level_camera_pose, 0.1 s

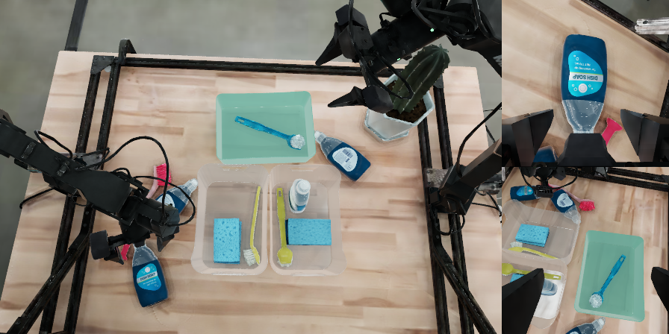R 136 575 335, -67 73 -13, -19 0 98, 79. L -251 880 64, -5 86 -51, -90 -26 -35, 79. Camera 939, 0 95 30, 100 0 0
R534644334433573487481500598079 L437720266495586449410474465079

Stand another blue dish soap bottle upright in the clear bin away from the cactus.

L436727265495586449410474466080
